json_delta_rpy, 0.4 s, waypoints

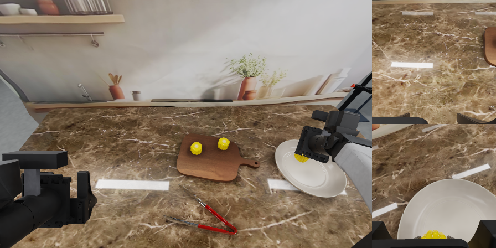R 507 -440 97, 61 -28 -74, -42 -91 0, 39. L 297 252 204, 70 0 -71, 0 -100 0, 74. Camera 160 -7 625, 69 0 -73, 0 -100 0

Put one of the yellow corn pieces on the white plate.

{"right": {"position": {"x": 13.5, "y": -22.0, "z": -36.9}, "rotation": {"roll": 0.6, "pitch": 1.9, "yaw": -2.3}, "grip": 0.00}, "left": {"position": {"x": 0.1, "y": -0.2, "z": 0.3}, "rotation": {"roll": 0.3, "pitch": 0.1, "yaw": 0.5}}}
